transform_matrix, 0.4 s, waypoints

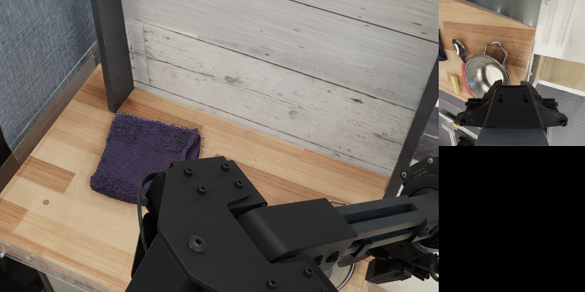R 312 -143 41, -5 42 -91, 10 -90 -42, 30. Camera 6 -132 600, 54 25 -81, 42 -91 0
matrix: 0.994 0.102 -0.049 0.312 0.113 -0.902 0.417 -0.143 -0.002 -0.420 -0.908 0.041; gripper: 0.030

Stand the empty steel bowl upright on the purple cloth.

matrix: 0.993 0.105 -0.060 0.310 0.121 -0.900 0.419 -0.136 -0.010 -0.423 -0.906 0.030; gripper: 0.000
